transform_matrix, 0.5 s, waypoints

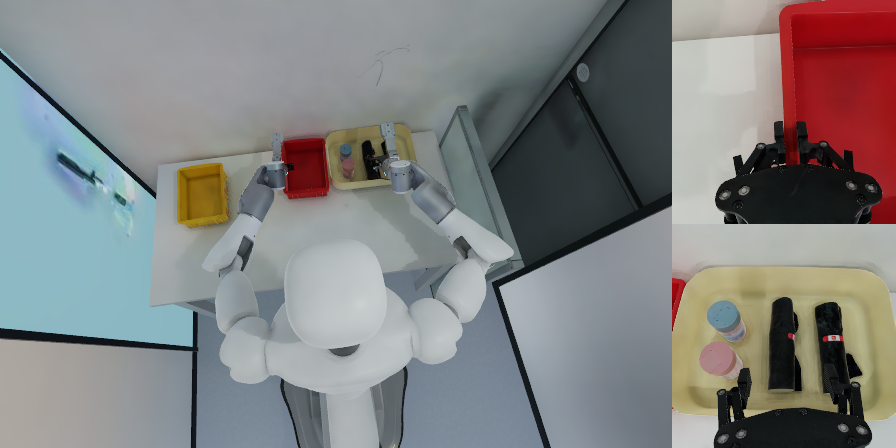R 636 -206 187, 74 8 -67, 10 -99 0, 69. L 705 158 75, 63 0 -78, 0 -100 0, 11. Camera -38 6 1242, 37 -3 -93, -10 -99 -1
right matrix: 0.664 0.104 0.740 0.636 0.071 -0.995 0.075 -0.206 0.744 0.003 -0.668 0.187; gripper: 0.069
left matrix: 0.776 -0.001 0.631 0.705 -0.001 -1.000 0.000 0.158 0.631 0.000 -0.776 0.075; gripper: 0.011

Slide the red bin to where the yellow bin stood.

right matrix: 0.664 0.105 0.740 0.636 0.072 -0.995 0.076 -0.206 0.744 0.002 -0.668 0.187; gripper: 0.070
left matrix: 0.768 0.001 0.640 0.703 0.002 -1.000 -0.001 0.300 0.640 0.002 -0.768 0.091; gripper: 0.000
